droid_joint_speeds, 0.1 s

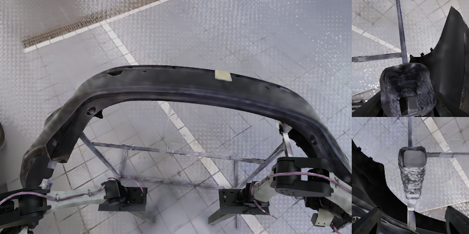R joints -106 90 60 -66 -26 77, 3 -517 1221, 45 -2 -89, 8 100 1, 62. L joints 113 138 94 -60 36 -57, -57 665 1102, 62 6 -78, 6 99 12, 43. Camera -168 11 2097, 52 3 -85, 2 -100 -2

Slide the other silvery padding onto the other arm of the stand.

[0.00, 0.00, 0.00, 0.00, -0.01, 0.00, 0.30, -0.10, 0.12, 0.02, 0.12, 0.05, -0.03, 1.00]
